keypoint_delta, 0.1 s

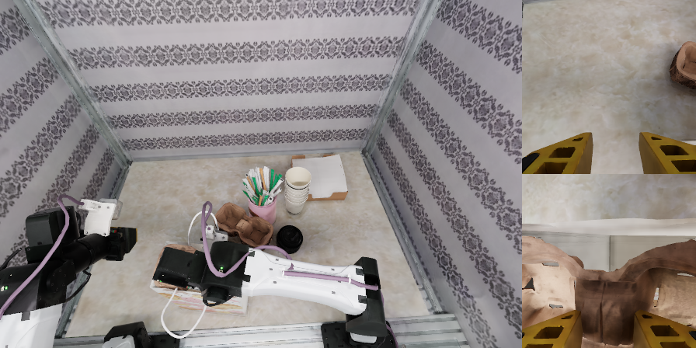R -156 608 190, -36 87 34, 92 40 -6, 29. L -350 552 269, 6 71 70, 100 0 -8, 30. Camera 849, -1 77 63, 100 2 0

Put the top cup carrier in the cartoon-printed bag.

R506495503509506498501500497 L500500500496500501505500500
